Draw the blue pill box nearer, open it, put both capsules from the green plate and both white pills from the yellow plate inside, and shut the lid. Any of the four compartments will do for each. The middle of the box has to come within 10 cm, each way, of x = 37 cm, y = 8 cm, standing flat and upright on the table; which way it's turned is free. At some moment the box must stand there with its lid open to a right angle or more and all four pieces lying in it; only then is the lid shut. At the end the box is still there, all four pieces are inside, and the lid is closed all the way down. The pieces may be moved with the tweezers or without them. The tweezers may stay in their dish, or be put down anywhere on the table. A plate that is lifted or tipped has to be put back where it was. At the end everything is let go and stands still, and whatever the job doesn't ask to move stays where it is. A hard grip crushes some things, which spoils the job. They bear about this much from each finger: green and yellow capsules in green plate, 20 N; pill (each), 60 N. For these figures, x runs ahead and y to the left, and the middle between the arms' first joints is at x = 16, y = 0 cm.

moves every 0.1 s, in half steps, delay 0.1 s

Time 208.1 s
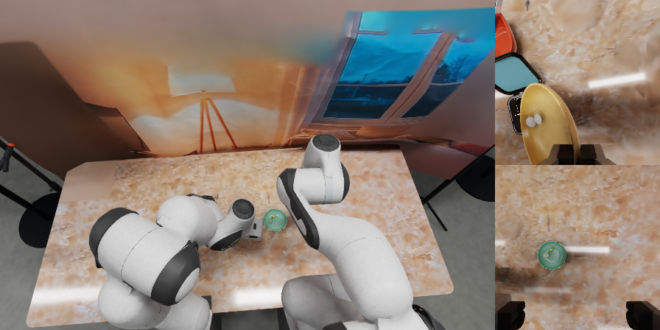C560 R548734357499600498600501508078e555645245 L483786337485599502598515490005e452641285

L492508502498500492496
L494504502
L492506502500500494496
L492508502500500494496
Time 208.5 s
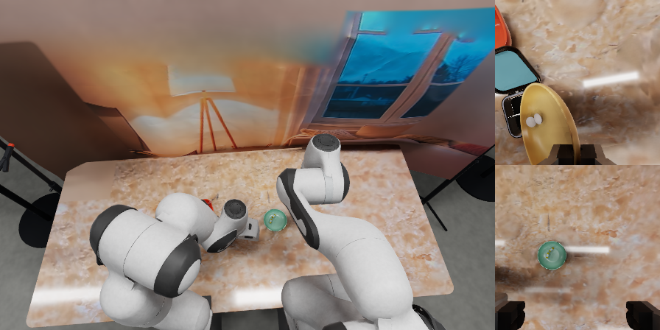C560 R548734357499600498600501508078e555645245 L481788337490600501599510490005e451641287

L492508500
L496502502
L502496502
L502496502
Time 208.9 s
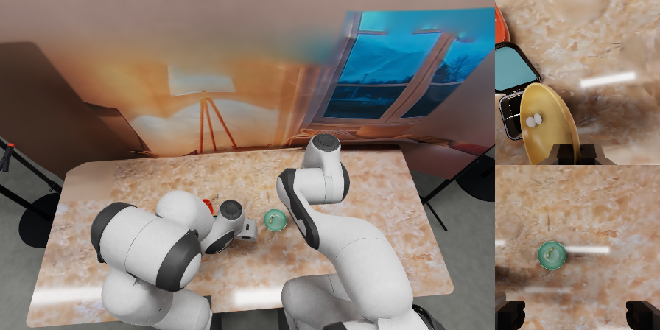C560 R548734357499600498600501508078e555645245 L480789336492600500599508490005e451642289

hold
hold
hold
hold
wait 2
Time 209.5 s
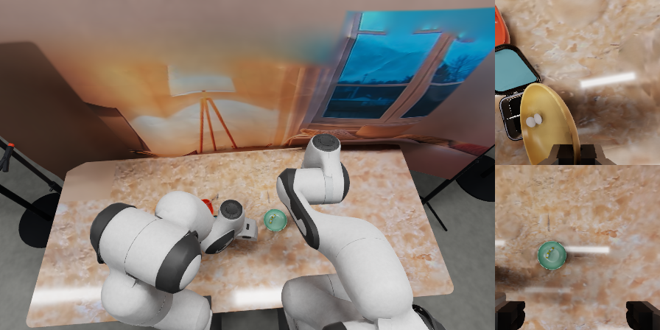C560 R548734357499600498600501508078e555645245 L480789337492600501599508490005e451642288

L496502504494500496496
L492504508488498493496
L487504509483498489496
L491504512483498489496
L491500510487498487496
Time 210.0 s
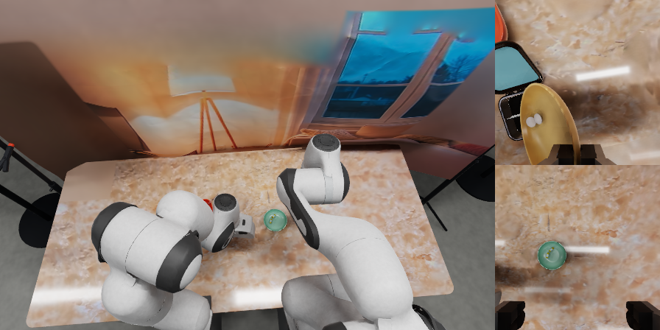C560 R548734357499600498600501508078e555645245 L478789338498600492600501490005e452642289

L490498507493498486496
L490496503495498484496
L490492501497500484496
L492490502499500484496
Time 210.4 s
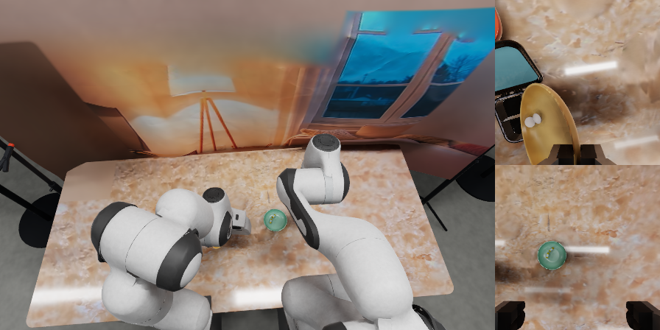C560 R548734357499600498600501508078e555645245 L476789339507599487599492492005e451642289

L490490501499500484496
L488492501499500484496
L486492503499500484496
L486492503499500484496
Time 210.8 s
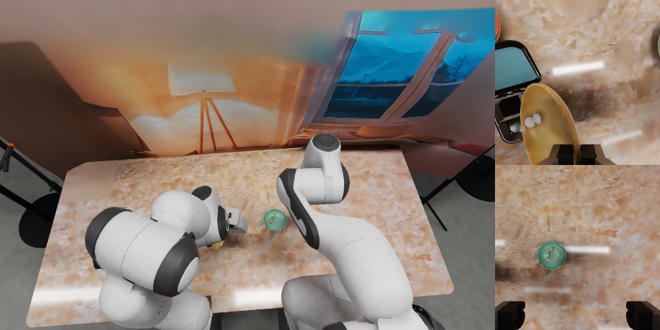C560 R548734357499600498600501508078e555645245 L474787339520597485597479492005e450641286

L488492501499500484496
L488492503499500484496
L486494503499500484496
L486494503499500484496
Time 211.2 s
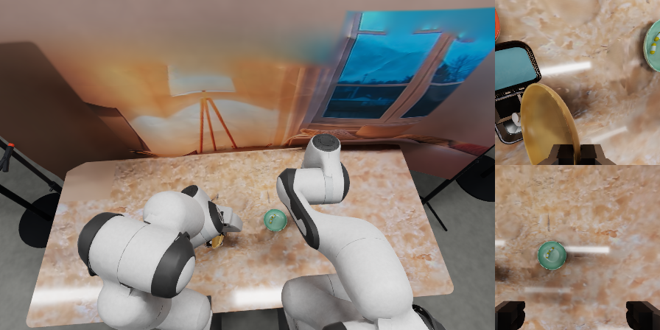C560 R548734357499600498600501508078e555645245 L472785339531594484594467492005e448641285

L486494503499498484496
L486494503499498484496
L486496503499500484496
L488498501499500488496
